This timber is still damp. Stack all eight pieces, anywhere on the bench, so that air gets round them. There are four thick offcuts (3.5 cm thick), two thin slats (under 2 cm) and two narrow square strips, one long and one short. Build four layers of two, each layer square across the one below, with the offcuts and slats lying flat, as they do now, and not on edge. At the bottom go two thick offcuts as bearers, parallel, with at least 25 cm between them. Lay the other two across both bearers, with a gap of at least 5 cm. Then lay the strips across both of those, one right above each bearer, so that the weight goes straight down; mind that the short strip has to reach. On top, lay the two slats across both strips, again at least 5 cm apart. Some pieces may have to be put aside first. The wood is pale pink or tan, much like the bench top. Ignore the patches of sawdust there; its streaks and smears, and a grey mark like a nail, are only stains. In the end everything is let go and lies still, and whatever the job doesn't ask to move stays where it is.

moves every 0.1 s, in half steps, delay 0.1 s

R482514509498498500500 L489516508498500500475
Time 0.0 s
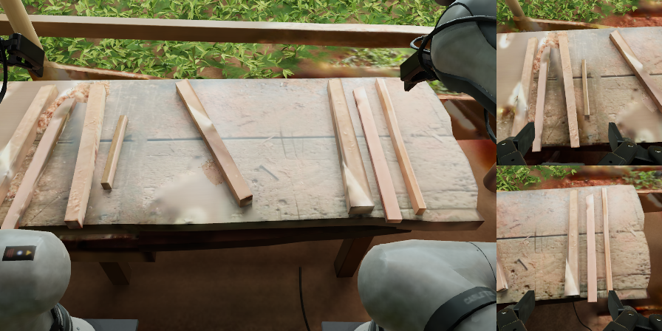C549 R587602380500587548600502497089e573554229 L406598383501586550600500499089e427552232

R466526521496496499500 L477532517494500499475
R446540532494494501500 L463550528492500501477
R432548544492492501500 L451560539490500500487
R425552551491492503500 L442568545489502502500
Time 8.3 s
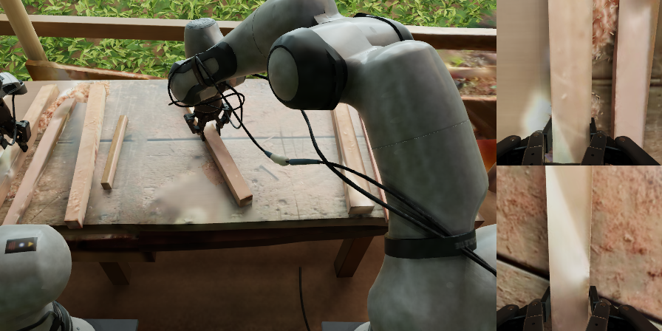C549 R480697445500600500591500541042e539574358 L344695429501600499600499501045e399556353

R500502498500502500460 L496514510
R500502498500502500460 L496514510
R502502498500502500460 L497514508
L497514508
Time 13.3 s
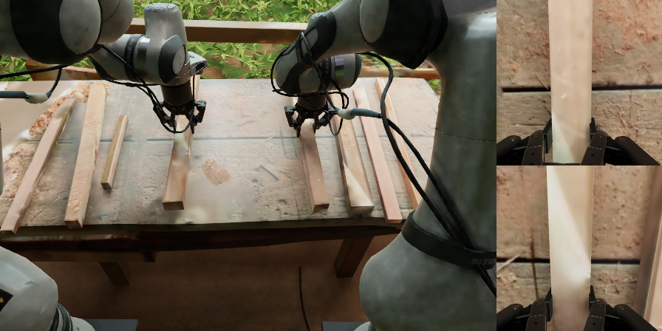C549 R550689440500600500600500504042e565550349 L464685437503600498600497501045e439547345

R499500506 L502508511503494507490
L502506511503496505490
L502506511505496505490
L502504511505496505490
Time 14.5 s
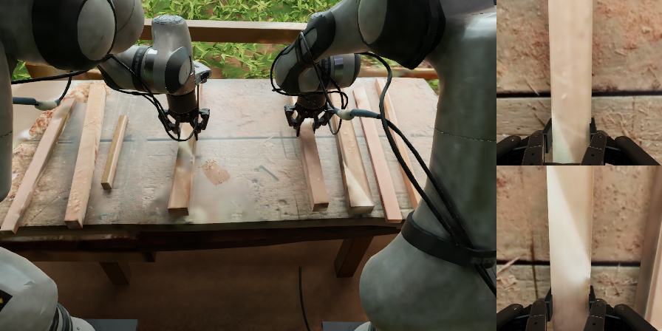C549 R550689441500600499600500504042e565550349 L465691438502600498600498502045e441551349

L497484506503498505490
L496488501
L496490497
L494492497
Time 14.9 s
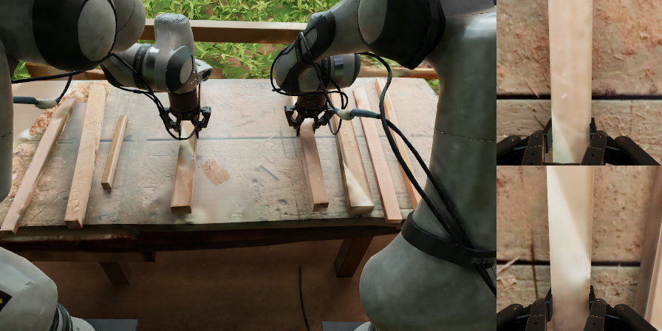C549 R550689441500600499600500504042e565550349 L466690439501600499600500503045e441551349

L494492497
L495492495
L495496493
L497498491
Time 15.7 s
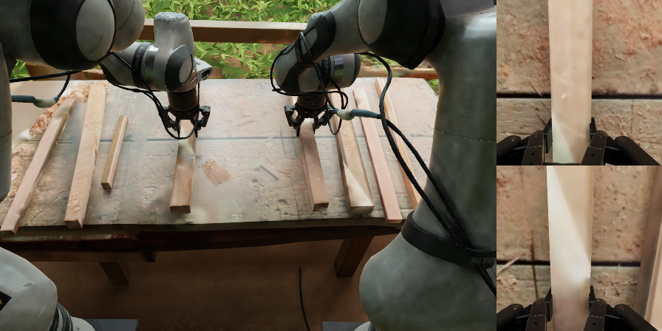C549 R550689441500600499600500504042e565550349 L465689438500600500600500503045e441551348

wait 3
R500510498 L500510500
R500518498 L500520500
R500530498 L500530500
R500538500 L501538504
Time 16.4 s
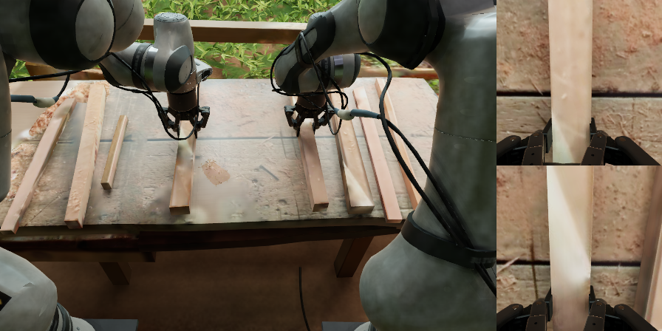C549 R550690441500600499600500504042e565550350 L465690438500600499600500503045e441550348

R500540502 L503540509
R499538508 L504542511
R498530512 L506538513
R499524516506500499490 L506532513
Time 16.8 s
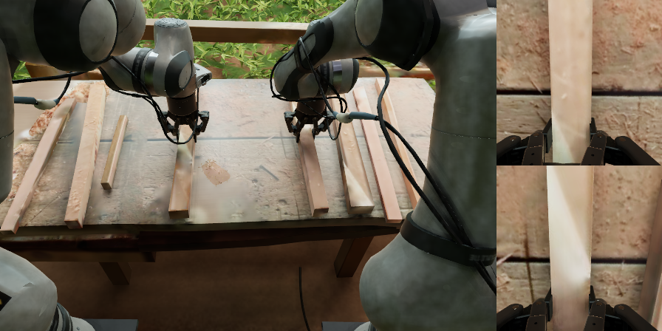C549 R550695439500600497600500504042e565552351 L464693436499600499600501503045e442552349

R499518518506500499490 L508526515
R499514516506500499490 L508524515
R499514516506500499490 L510520516
R499514516506500499490 L510520516
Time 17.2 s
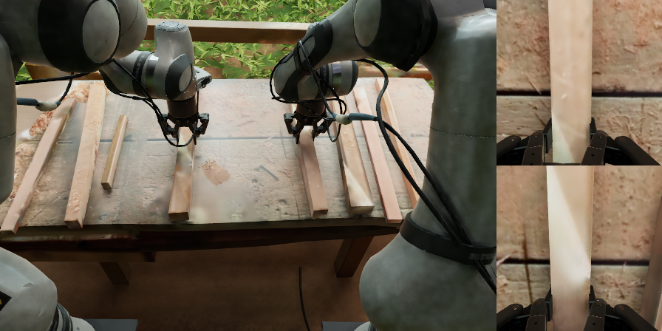C549 R550695439500600497600500504042e565553352 L464694436499600499600501503045e442552349

R499514516506500499535 L510520516503500496535
R500514514506500499535 L510520516503500496535
R500512512504502499535 L508518513502500498535
R503510507502502498528 L509514509500500498528
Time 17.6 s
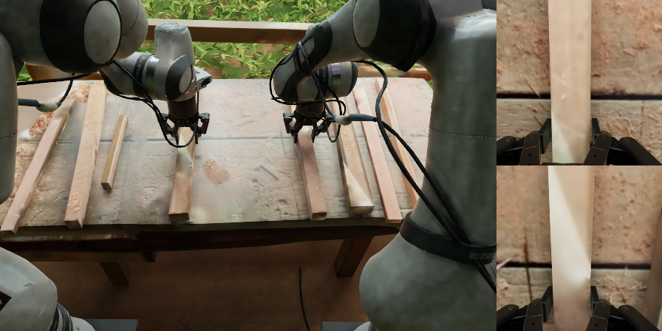C549 R549696441499600499600501504053e565553352 L464695437499600500600501503057e442553350

R504510503500502498519 L505514505498500498519
R504508499500500498510 L504510501498500498510
R504506499 L502506500
R502502498
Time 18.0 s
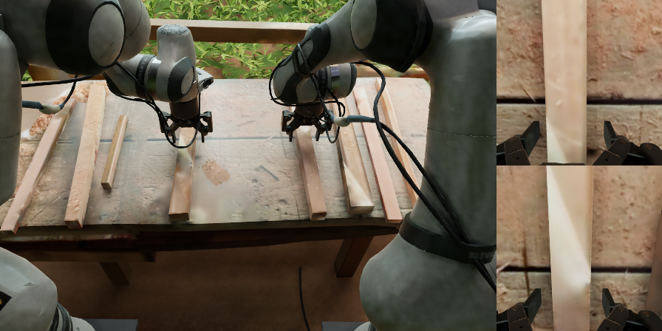C549 R550697441500600500600500503076e564554353 L465697438499600500600501503080e442554351

hold
hold
hold
hold
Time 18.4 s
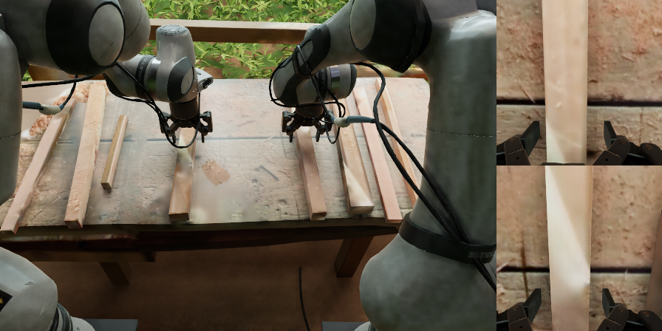C549 R550697441500600500600500503076e564554353 L465697439500600500600500504080e442555351

hold
hold
R500480498 L498478498
R500462498 L498458498
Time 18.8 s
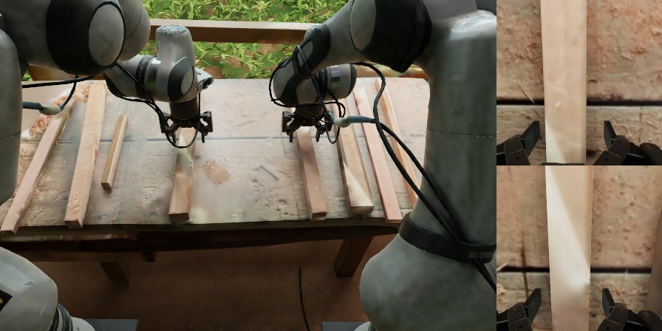C549 R550697441500600500600500503076e564554353 L465697439500600500600500503080e442554351

R509434497 L489426494
R517410495 L477400490
R536408490 L452398482496498501500
R553412486496502501500 L431404475
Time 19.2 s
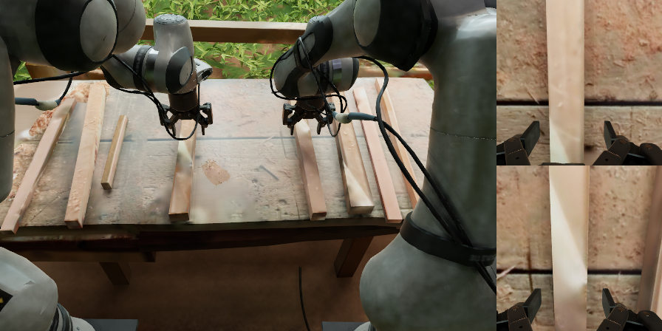C549 R551688444501600502600499503076e565551350 L465687441502600502600498503080e440551348

R571440485494502501500 L410428467495496503494
R584464483493500503500 L401450464495496505494
R588490482493500503500 L395470461495496505495
R586504481493500505500 L395482459495496505500
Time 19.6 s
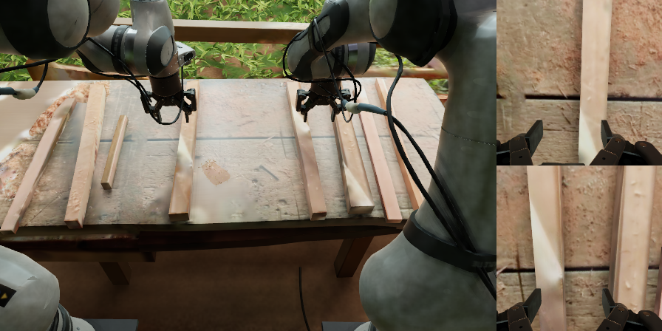C549 R563681446502600503600498500076e568547347 L452679441502600502600498506074e435545344

R582512483493500505500 L397492461495496503500
R577516486493498505500 L399498463
R572518491493498505500 L400500468
R568520495495498507500 L402502470500496502500
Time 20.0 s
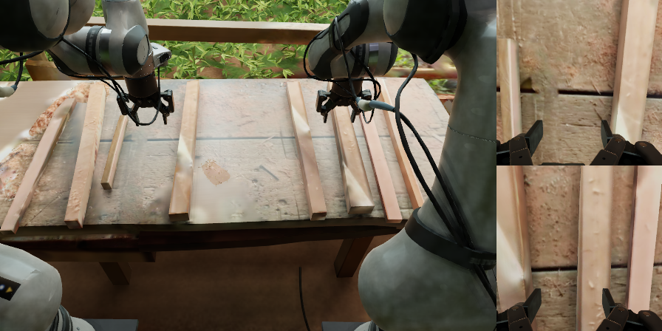C549 R575682446503600502600497499076e572548347 L439679438501600500600499507074e430543343

R543516499495498507500 L405502475
R518510499497498508500 L407502475502496502500
R500506500497498508500 L406502477502496500500
R490504500497498508500 L408502477502496500500
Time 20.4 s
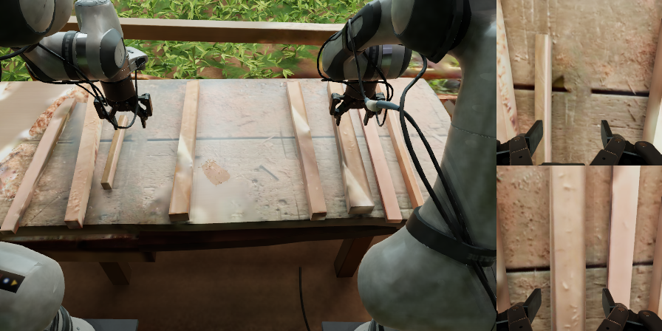C549 R583684445503600501600497498076e575549348 L424681437500600499600500509074e426543343

R488502500497498508500 L406502477502496500500
R488502498497498508500 L408502477502496500500
R490502496497498508500 L436500482
R495502495497498506500 L444500483500496502500
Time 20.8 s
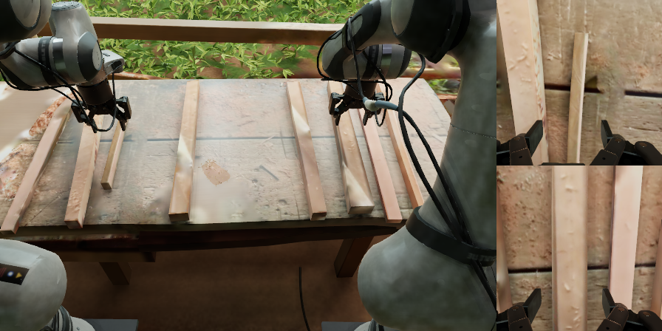C549 R582684446501600501600499499076e575549349 L408683435501600500599499511074e421543343

R498500498 L450502484
L452502486
L460504485
L464504486
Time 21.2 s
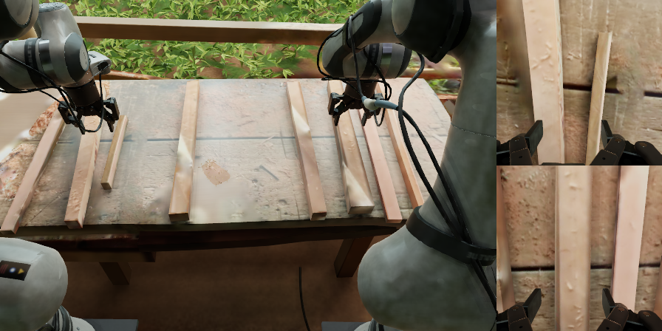C549 R582684445500600500600500499076e576549349 L403683434501600500599500512074e419543343

L467506489500498500500
L469506489
L471508489
L473508492
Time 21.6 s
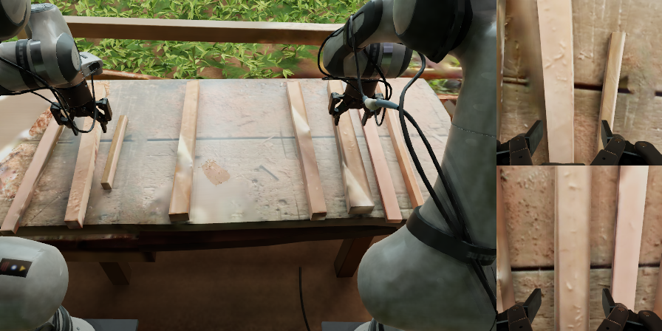C549 R582684445499600500600501499076e576549349 L398683434501600500599499513074e418543344

L475508492
L477508492502498502500
L479506495
L483506493
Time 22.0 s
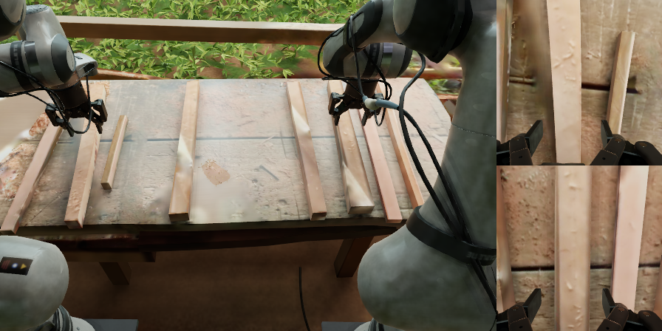C549 R582684445499600500600501499076e576549349 L395684433501600500599499513074e417543344

L487504494
L491504492
L493504493
L493504493
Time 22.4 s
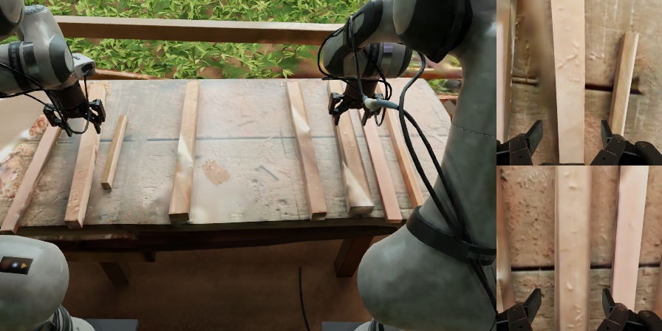C549 R582684445499600500600501499076e576549349 L394684433501600500599499514074e416543344

L493504493
L495504493
L499502496
hold
hold
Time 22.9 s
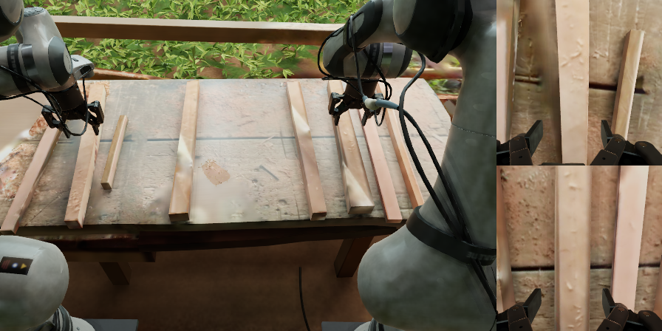C549 R582684445499600500600501499076e576549349 L393684432501600500599499514074e416543344

hold
hold
hold
hold
